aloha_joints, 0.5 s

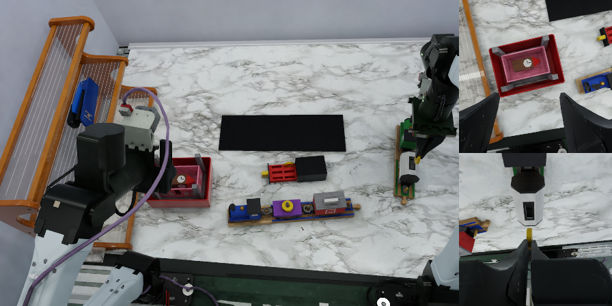R joints 0 107 95 -81 1 9, 302 -297 124, -9 0 -100, -15 -99 2, 5. L joints -13 40 56 -55 -1 -2, 201 259 222, 76 -15 -64, -18 -98 1, 70. Camera -128 5 865, 49 14 -86, 8 -99 -12
[-0.235, 0.707, 0.985, -0.965, -0.023, -0.027, 0.82, -0.002, 1.866, 1.658, -1.421, 0.010, 0.159, 0.06]

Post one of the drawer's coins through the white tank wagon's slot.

[-0.235, 0.707, 0.985, -0.965, -0.023, -0.027, 0.83, -0.006, 1.861, 1.600, -1.336, 0.012, 0.146, 0.00]
